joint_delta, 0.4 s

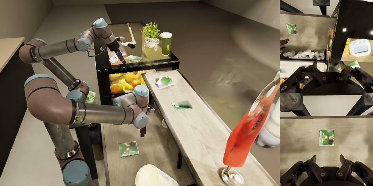R joints 105 -93 121 -118 -90 20, 377 -68 147, 0 0 -100, 8 100 0, 88. L joints 73 -126 111 -102 -82 -15, 375 367 424, 47 0 -88, 0 100 -1, 88. Camera 131 -857 1019, 24 78 -58, 96 -28 1

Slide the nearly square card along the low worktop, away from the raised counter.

R493634596272500493500
